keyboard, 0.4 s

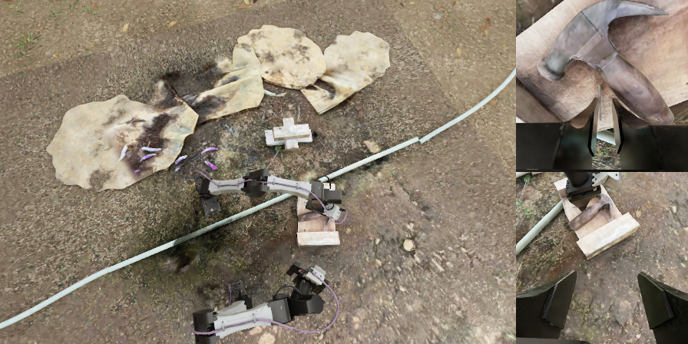R 200 1137 2, 45 43 78, 86 1 -51, 86. L 265 1315 280, 23 96 -15, -49 -2 -87, 19. Camera 1512, 0 94 33, 100 0 0

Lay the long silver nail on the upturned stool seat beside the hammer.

L> a23 r49 w10 l2
